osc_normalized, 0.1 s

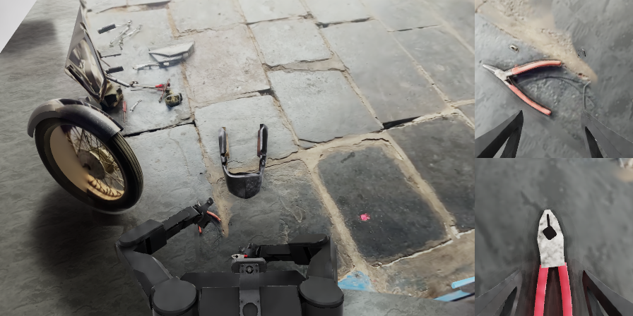R 308 -33 29, 12 51 -85, 97 -23 0, 62. L 476 178 170, 30 -30 -91, -70 -71 0, 59. Camera -82 49 1559, 55 -3 -83, -2 -100 2

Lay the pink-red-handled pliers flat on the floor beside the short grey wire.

[0.002, 0.014, -0.014, 0.000, 0.000, 0.000, -0.24, 0.000, 0.000, 0.000, 0.000, 0.000, 0.000, -0.20]
